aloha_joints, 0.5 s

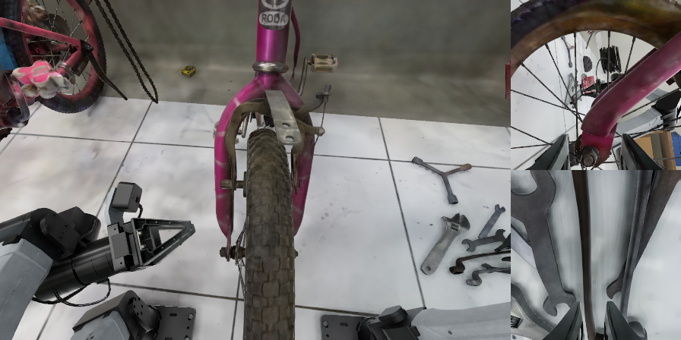R joints -61 114 83 -64 0 18, 166 -536 50, -3 7 -100, -98 -18 2, 17. L joints 28 56 31 -91 83 38, 149 121 212, 43 -90 -10, -13 -17 98, 35. Camera 57 -5 564, 50 4 -86, 4 -100 -2
[0.496, 0.984, 0.546, -1.595, 1.455, 0.660, 0.35, -1.072, 1.985, 1.446, -1.111, -0.006, 0.316, 0.18]

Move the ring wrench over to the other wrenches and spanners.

[0.496, 0.984, 0.546, -1.595, 1.455, 0.660, 0.36, -1.072, 1.923, 1.545, -1.204, -0.008, 0.316, 0.18]
